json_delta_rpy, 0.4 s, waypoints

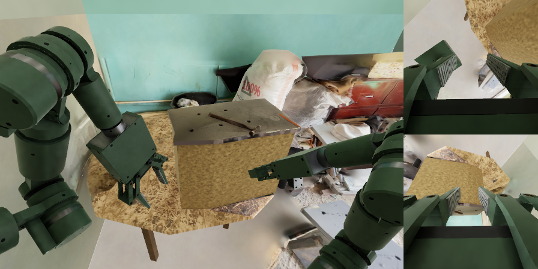R 507 -167 554, 61 28 -74, -43 90 0, 38. L 423 114 564, 20 -14 -97, 84 -49 24, 60. Base. Camera 106 -2 942, 83 0 -55, 0 -100 0

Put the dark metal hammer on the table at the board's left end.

{"right": {"position": {"x": 0.0, "y": -0.2, "z": -0.1}, "rotation": {"roll": 0.0, "pitch": 0.0, "yaw": 0.1}, "grip": 0.43}, "left": {"position": {"x": 0.0, "y": 0.0, "z": 0.1}}, "base": {"forward": 18.2, "left": -7.9, "turn_left": -0.3}}
